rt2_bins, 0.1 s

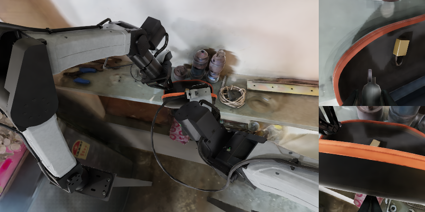R 277 -4 88, 74 28 -61, 36 -93 1, 0. L 362 96 59, 2 -43 -90, 5 -90 43, 18. Camera 54 -3 554, 41 20 -89, 23 -97 -11

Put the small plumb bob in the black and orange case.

0 128 128 128 128 128 128 255 128 126 125 129 128 129 218
